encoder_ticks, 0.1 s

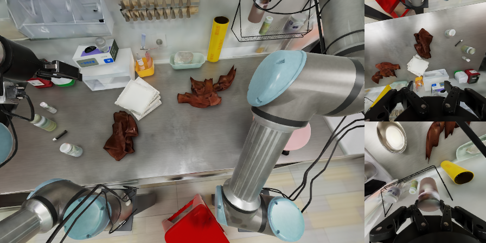R joints 80 -52 45 -116 -95 7, 882 -357 386, 52 -19 -84, 32 95 -1, 62. L joints 72 -126 113 -104 -82 -15, 375 357 415, 47 -1 -88, 3 100 0, 88. Camera 77 10 746, 43 1 -90, 1 -100 0
2956,1451,2562,730,963,2123,62,2863,611,3330,869,1110,1883,88

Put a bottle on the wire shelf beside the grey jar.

2956,1448,2562,730,963,2123,22,2863,611,3330,869,1110,1883,88
